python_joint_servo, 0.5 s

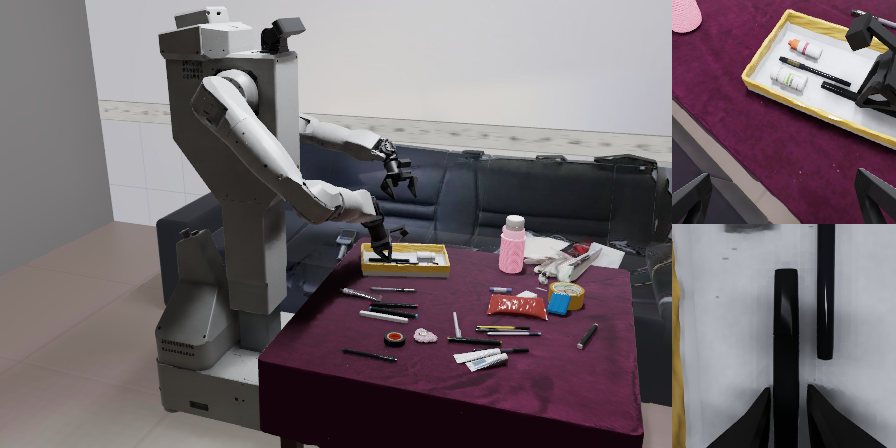R joints -55 -17 102 91 -118 -10 -59, 444 144 18, 32 18 -93, 25 -96 -10, 22. L joints -29 55 12 -113 28 25 41, 447 359 189, 50 -57 -65, -75 -66 0, 89. Torso joints -415. Base. Head 0 60. Camera 924 -1808 880, -31 89 -34, 95 33 0
right.servo_j([-0.956, -0.302, 1.774, 1.592, -2.059, -0.178, -1.034])
right.gripper.move(0.022)
left.servo_j([-0.509, 0.957, 0.203, -1.966, 0.482, 0.444, 0.717])
left.gripper.move(0.089)
torso.move(-0.415)
base.move(0.000, 0.000, 0.000)
head.move(0.000, 1.048)

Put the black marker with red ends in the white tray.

right.servo_j([-0.961, -0.302, 1.775, 1.592, -2.062, -0.174, -1.034])
right.gripper.move(0.024)
